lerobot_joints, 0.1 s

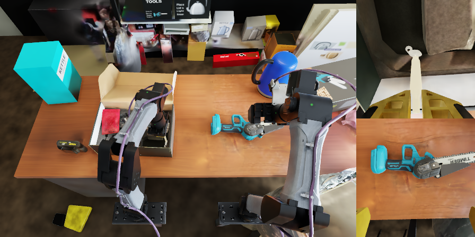R joints -13 78 97 -83 -6 -10, 276 -256 304, 45 1 -89, -2 -100 -2, 93. L joints -14 98 81 -72 5 -96, 301 122 132, -1 -8 -100, 99 -14 1, 6. Camera -83 35 923, 49 2 -87, 0 -100 -2
{"right_j1.pos": -13.3, "right_j2.pos": 77.8, "right_j3.pos": 96.8, "right_j4.pos": -83.1, "right_j5.pos": -6.5, "right_j6.pos": -10.3, "right_grip.pos": 100, "left_j1.pos": -13.9, "left_j2.pos": 98.3, "left_j3.pos": 80.9, "left_j4.pos": -71.7, "left_j5.pos": 4.7, "left_j6.pos": -95.7, "left_grip.pos": 6}

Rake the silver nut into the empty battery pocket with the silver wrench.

{"right_j1.pos": -13.3, "right_j2.pos": 77.8, "right_j3.pos": 96.8, "right_j4.pos": -83.1, "right_j5.pos": -6.5, "right_j6.pos": -10.3, "right_grip.pos": 100, "left_j1.pos": -14.9, "left_j2.pos": 98.6, "left_j3.pos": 80.8, "left_j4.pos": -72.8, "left_j5.pos": 4.4, "left_j6.pos": -95.1, "left_grip.pos": 0}
